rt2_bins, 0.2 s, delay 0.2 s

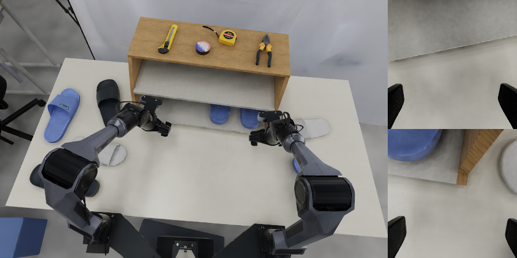R 362 -292 66, 23 -14 -96, 7 -98 16, 99. L 379 161 74, 30 -10 -95, -26 -96 2, 98. Camera 2 -4 893, 42 1 -91, 8 -100 3

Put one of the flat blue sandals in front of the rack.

0 126 121 130 125 133 133 0 129 150 130 129 130 130 1
